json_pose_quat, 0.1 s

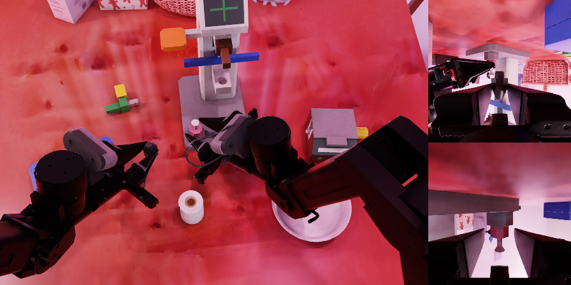R 394 39 47, 57 77 -27, -80 60 0, 42. L 327 119 87, 74 -57 -34, 61 79 0, 24. Camera 0 0 711, 48 1 -88, 2 -100 0
{"right": {"position": [0.394, 0.039, 0.047], "rotation": [0.538, -0.358, 0.713, 0.271], "gripper": 0.042}, "left": {"position": [0.327, 0.119, 0.087], "rotation": [0.543, 0.262, 0.776, -0.186], "gripper": 0.024}}

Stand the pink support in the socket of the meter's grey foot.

{"right": {"position": [0.393, 0.038, 0.047]}, "left": {"gripper": 0.000}}
